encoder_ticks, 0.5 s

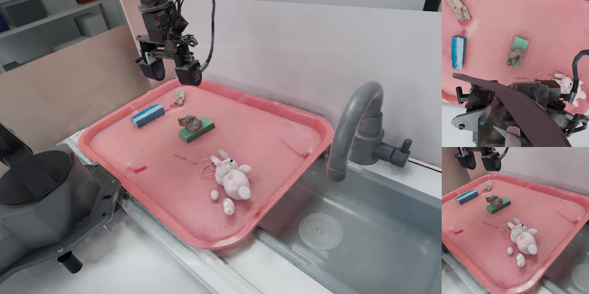R joints 0 -11 34 -1 66 -10, 228 -1 132, -1 -1 -100, 19 -98 0, 44. Camera 4 -359 316, 49 60 -64, 68 -72 -16
2047,1923,2439,2037,2802,1929,44

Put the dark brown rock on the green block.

2047,1920,2437,2038,2804,1929,45
